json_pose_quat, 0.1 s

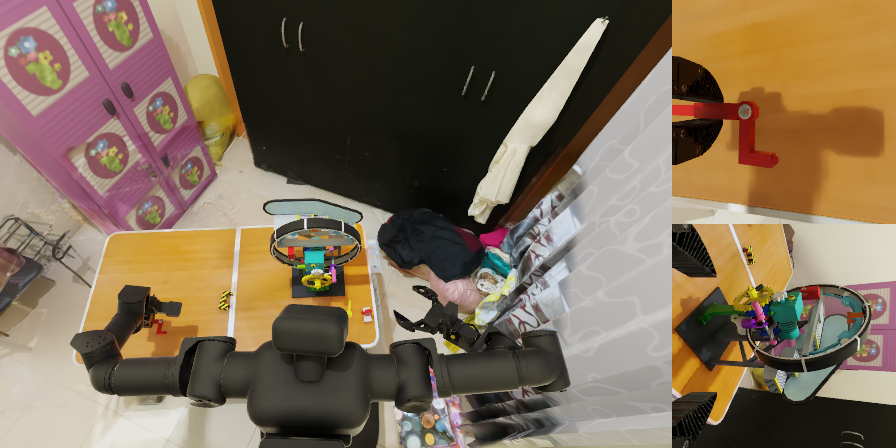R 301 -275 328, 61 75 -26, 77 -64 0, 105. L 275 666 83, 0 26 -96, -100 -2 -1, 16. Camera -142 -42 1521, 52 -1 -85, 2 -100 2
{"right": {"position": [0.301, -0.275, 0.328], "rotation": [0.260, -0.718, -0.339, -0.550], "gripper": 0.105}, "left": {"position": [0.275, 0.666, 0.083], "rotation": [0.096, -0.707, 0.694, 0.092], "gripper": 0.016}}

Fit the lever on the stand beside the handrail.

{"left": {"position": [0.288, 0.614, 0.082], "rotation": [0.094, -0.680, 0.722, 0.088], "gripper": 0.000}}
